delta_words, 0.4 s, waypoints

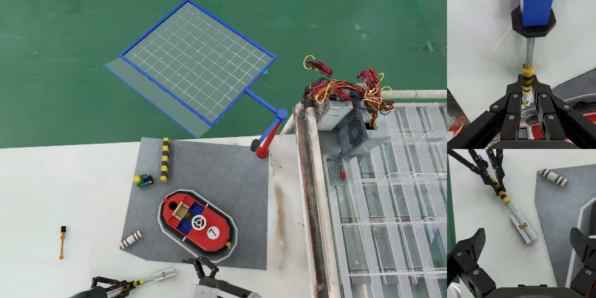R -100 834 -83, -80 56 20, 24 -1 97, 98. L -242 900 -104, 56 80 24, -28 -9 96, 12. Camera 918, 4 94 34, 100 -4 0

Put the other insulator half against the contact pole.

R right 0 tipaway 0 open 1 L left 2 open 15
